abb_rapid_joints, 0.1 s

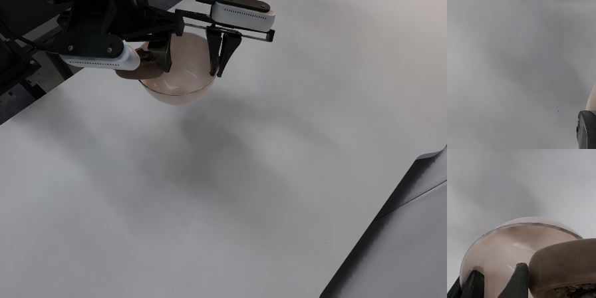R joints 25 94 -70 0 63 83, 299 -168 194, 6 9 -99, -84 -53 -10, 76. L joints -38 120 -79 -43 27 42, 356 -60 130, 22 -56 -80, -74 -63 24, 4. Camera 611 -330 545, -30 34 -89, 75 66 0
T_ROB_R: MoveAbsJ [24.8,94.5,-69.9,0.0,63.2,82.5], vmax, fine, tool0;
T_ROB_R: g_MoveTo 76.0;
T_ROB_L: MoveAbsJ [-38.1,119.6,-79.0,-42.7,26.5,41.5], vmax, fine, tool0;
T_ROB_L: g_MoveTo 4.4;

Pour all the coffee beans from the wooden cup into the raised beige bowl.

T_ROB_R: MoveAbsJ [26.2,93.6,-71.6,-1.8,64.3,84.9], vmax, fine, tool0;
T_ROB_R: g_MoveTo 35.5;
T_ROB_L: MoveAbsJ [-39.0,118.0,-78.1,-41.9,25.1,40.3], vmax, fine, tool0;
T_ROB_L: g_MoveTo 0.0;
